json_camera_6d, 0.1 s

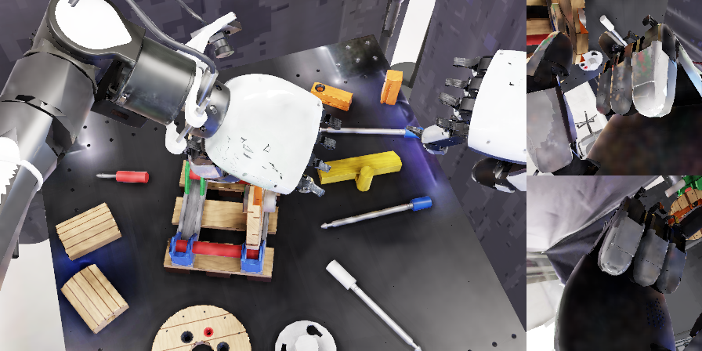R 202 -18 640, -38 55 75, 86 50 8, 33, tips 32 98 72, 33 40 78, 25 75 6, 39 75 -6, 52 74 -22. L -2 -3 639, -1 51 86, 99 10 -5, 29, tips 23 -95 69, 22 -40 71, 23 -72 9, 39 -70 -3, 56 -67 -12. Camera 698, 0 -49 -87
{"right": {"position": [0.202, -0.018, 0.640], "rotation": [0.329, -0.674, 0.661, 0.864, 0.497, 0.077], "gripper": 0.033, "thumb": [0.032, 0.098, 0.072], "index": [0.033, 0.040, 0.078], "middle": [0.025, 0.075, 0.006], "ring": [0.039, 0.075, -0.006], "little": [0.052, 0.074, -0.022]}, "left": {"position": [-0.002, -0.003, 0.639], "rotation": [0.115, -0.854, 0.508, 0.993, 0.103, -0.051], "gripper": 0.029, "thumb": [0.023, -0.095, 0.069], "index": [0.022, -0.040, 0.071], "middle": [0.023, -0.072, 0.009], "ring": [0.039, -0.070, -0.003], "little": [0.056, -0.067, -0.012]}}

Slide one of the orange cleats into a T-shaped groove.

{"right": {"position": [0.197, -0.030, 0.659], "rotation": [0.423, -0.558, 0.714, 0.779, 0.627, 0.029], "gripper": 0.030, "thumb": [0.032, 0.099, 0.072], "index": [0.033, 0.040, 0.078], "middle": [0.025, 0.075, 0.006], "ring": [0.039, 0.075, -0.006], "little": [0.052, 0.074, -0.022]}, "left": {"position": [-0.007, -0.011, 0.622], "rotation": [0.061, -0.855, 0.516, 0.998, 0.043, -0.047], "gripper": 0.037, "thumb": [0.023, -0.096, 0.069], "index": [0.022, -0.039, 0.072], "middle": [0.023, -0.072, 0.009], "ring": [0.039, -0.070, -0.003], "little": [0.056, -0.067, -0.012]}}
